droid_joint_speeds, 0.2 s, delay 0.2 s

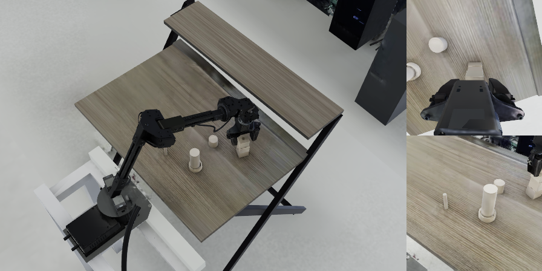R joints -13 27 -13 2 75 -80, 395 -88 90, 0 -1 -100, 92 -40 1, 47. Camera -183 -590 1283, 35 41 -84, 76 -65 -1

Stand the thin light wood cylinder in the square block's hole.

[0.08, -0.53, 0.50, 0.01, 0.01, 0.07, 0.01]
